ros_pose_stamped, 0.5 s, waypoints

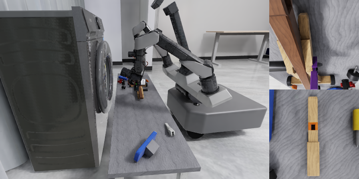R 219 -416 379, -3 -1 -100, -71 -71 3, 39. L 307 17 396, -11 -79 -61, 99 -15 1, 27. Camera 451 1023 770, -12 -92 -37, -99 13 -1
right_pose: {position: {x: 0.2192, y: -0.4155, z: 0.3789}, orientation: {x: 0.923, y: -0.384, z: -0.012, w: 0.012}}
right_gripper: {position: 0.0388}
left_pose: {position: {x: 0.3066, y: 0.0174, z: 0.3958}, orientation: {x: 0.682, y: 0.583, z: -0.333, w: 0.292}}
left_gripper: {position: 0.0268}

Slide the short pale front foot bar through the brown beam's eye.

right_pose: {position: {x: 0.2184, y: -0.4138, z: 0.3148}, orientation: {x: 0.923, y: -0.384, z: -0.011, w: 0.006}}
right_gripper: {position: 0.0379}
left_pose: {position: {x: 0.3067, y: 0.0174, z: 0.3958}, orientation: {x: 0.682, y: 0.583, z: -0.333, w: 0.292}}
left_gripper: {position: 0.0279}
